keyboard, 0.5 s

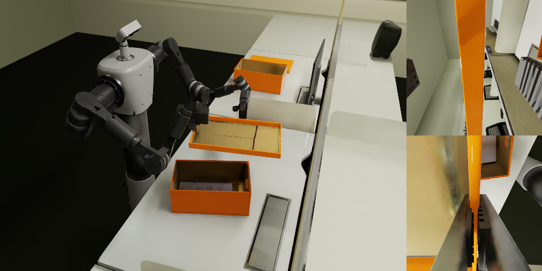R -41 949 1441, 5 96 26, -98 0 19, 3. L 199 956 1580, -19 0 -98, 1 100 0, 80. Camera 1380, 0 56 83, 100 0 0

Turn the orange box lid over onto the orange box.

R> x3 L> a15 f7 s46 k1 j1
